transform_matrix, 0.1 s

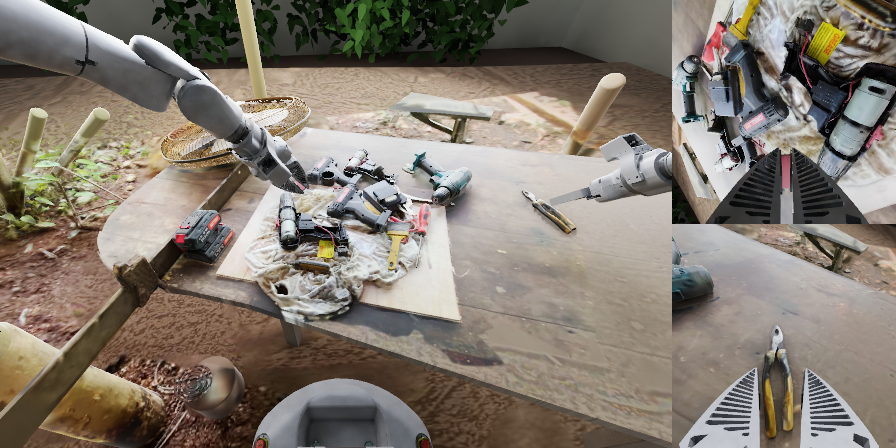R 632 -622 74, 58 2 -82, 21 -97 12, 57. L 634 113 111, 37 -41 -83, -41 73 -54, 11. Base. Head 0 45. Camera 47 24 559, 71 0 -71, 0 -100 0
right matrix: 0.789 0.208 0.578 0.632 0.241 -0.970 0.020 -0.622 0.565 0.124 -0.816 0.074; gripper: 0.057
left matrix: -0.836 -0.408 0.368 0.634 -0.540 0.734 -0.412 0.113 -0.102 -0.543 -0.834 0.111; gripper: 0.011
base: 0.000 0.000 0.000
head: 0.000 0.791

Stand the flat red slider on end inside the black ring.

right matrix: 0.788 0.207 0.579 0.632 0.241 -0.970 0.019 -0.622 0.566 0.124 -0.815 0.074; gripper: 0.059
left matrix: -0.789 -0.484 0.378 0.640 -0.611 0.679 -0.406 0.124 -0.061 -0.552 -0.832 0.106; gripper: 0.008
head: 0.000 0.788
